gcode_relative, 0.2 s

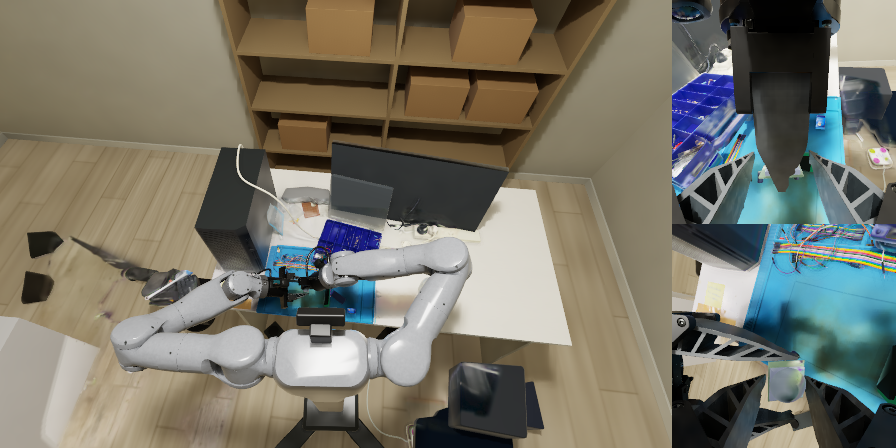R 289 79 147, 7 53 -84, 21 -83 -51, 27. L 288 83 144, 20 -83 -52, -98 -14 -16, 41. Camera -170 -42 1329, 52 1 -85, 1 -100 -1

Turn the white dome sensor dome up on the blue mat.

T1 G91 G1 X0.2 Y0.6 Z1.0 A0.2 B0.0 C0.0 S0.0
T2 G91 G1 X-1.7 Y7.4 Z4.2 A0.1 B0.1 C0.2 S46.6
